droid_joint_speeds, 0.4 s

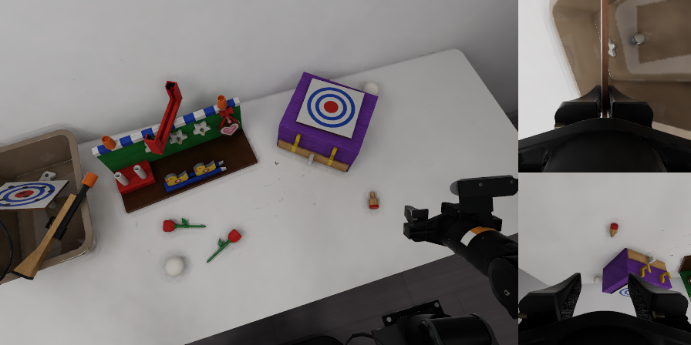R joints -12 41 -30 -1 45 1, 200 -342 199, 58 -14 -80, 22 98 -2, 60. L joints 30 109 -67 -69 27 9, 462 439 144, 73 -6 -69, -66 23 -72, 6. Camera 130 -7 767, 37 -11 -92, -30 -96 0

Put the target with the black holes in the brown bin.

[0.00, 0.00, 0.00, 0.00, 0.00, 0.00, 0.41, 0.04, 0.17, 0.08, -0.45, 0.03, 0.39, 1.00]
